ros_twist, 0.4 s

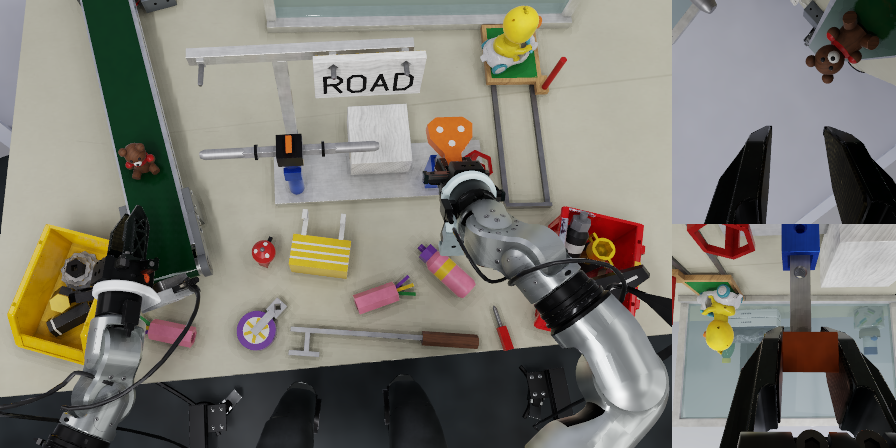R 419 -143 143, 72 2 -69, -2 100 1, 22. L 345 266 160, 99 2 -16, -13 71 -70, 28. Camera 138 14 821, 28 0 -96, -2 -100 0

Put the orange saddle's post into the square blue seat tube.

right_twist: {linear: {x: 0.000, y: 0.002, z: -0.039}, angular: {x: 0.00, y: 0.00, z: 0.00}}
right_gripper: {position: 0.011}
left_twist: {linear: {x: 0.000, y: 0.000, z: 0.000}, angular: {x: 0.00, y: 0.00, z: 0.00}}
left_gripper: {position: 0.028}
